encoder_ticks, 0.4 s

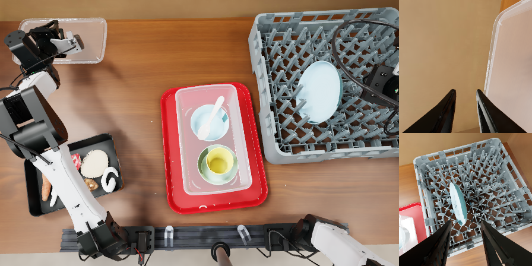R joints -18 74 84 -60 0 -1, 320 -346 319, 61 -17 -77, -28 -96 0, 42. L joints 26 151 108 29 28 95, 654 480 105, 98 -5 -21, -21 -3 -98, 30. Camera 65 29 789, 30 -1 -95, -2 -100 0
1847,2888,3002,1363,2043,2035,42,2345,3762,3281,2375,2367,3124,30

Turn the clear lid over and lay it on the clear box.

1847,2888,3002,1363,2043,2035,42,2348,3611,3259,2082,2320,3228,30
